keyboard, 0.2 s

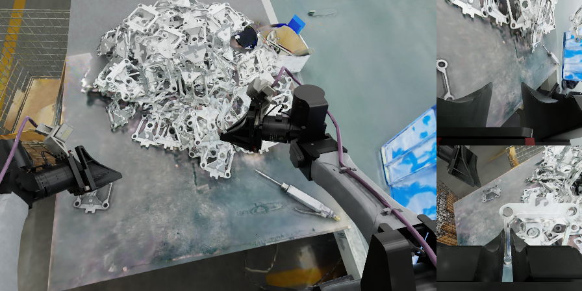R 17 556 303, -97 15 21, 24 29 93, 7. L -261 613 222, 60 54 59, 73 -68 -12, 47. Camera 763, 0 90 44, 100 0 0

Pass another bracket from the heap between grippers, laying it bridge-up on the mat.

R> a11 r7 s10 k6 e1 j4 x7 L> d19 r9 s2 i2 l8 z4
